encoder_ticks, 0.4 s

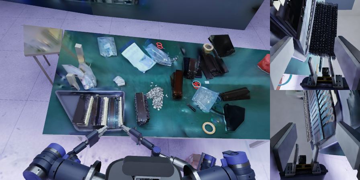R joints 111 -86 -145 -78 134 -13 -23, 381 129 89, 57 80 -18, -10 -15 -98, 44. L joints 117 67 -65 -106 -23 -10 -75, 366 270 93, 72 -67 -17, 12 -12 99, 44. Camera -99 46 1339, 56 1 -83, 4 -100 2
3310,1073,397,1163,3574,1896,1791,44,3385,2814,1310,836,1781,1935,1190,44

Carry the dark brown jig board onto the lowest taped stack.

3285,1087,405,1135,3586,1896,1766,44,3408,2798,1309,835,1781,1908,1187,44
